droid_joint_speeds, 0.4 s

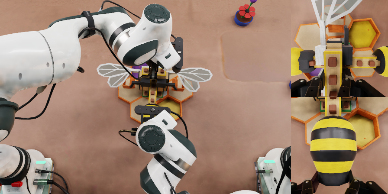R joints -23 -53 103 -126 49 131 56, 119 11 114, 28 -1 -96, -6 -100 0, 57. L joints -75 19 18 -106 -5 125 39, 338 -2 197, 0 0 -100, -100 7 0, 32. Camera -89 19 1042, 36 1 -93, 0 -100 -2

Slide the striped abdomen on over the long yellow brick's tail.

[-0.07, 0.00, 0.00, 0.00, 0.01, 0.02, -0.07, 0.81, 0.00, 0.00, 0.00, -0.01, 0.00, 0.00, -0.01, 1.00]
